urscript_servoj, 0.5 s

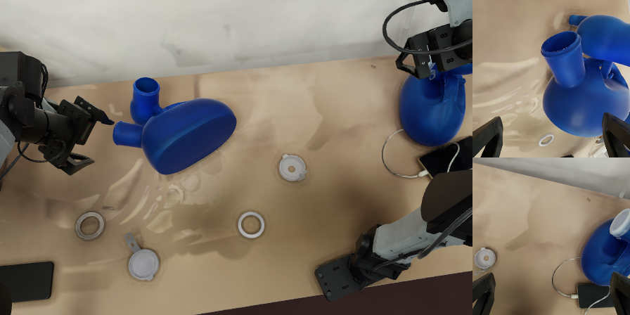R joints -41 90 110 -87 -18 -37, 278 -477 311, 49 0 -87, 1 -100 1, 98. L joints -17 113 104 -65 23 -55, 401 119 164, 14 -44 -89, 55 -71 44, 83. Camera 3 1 803, 38 -17 -91, -36 -93 3
servoj([-0.7107, 1.5698, 1.9192, -1.5170, -0.3217, -0.6511]) # right
rq_move(0) # right
servoj([-0.2940, 1.9751, 1.8136, -1.1282, 0.3965, -0.9680]) # left
rq_move(39) # left

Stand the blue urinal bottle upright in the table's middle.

servoj([-0.2385, 2.1389, 1.8195, -1.0145, 0.5846, -1.1016]) # left
rq_move(53) # left
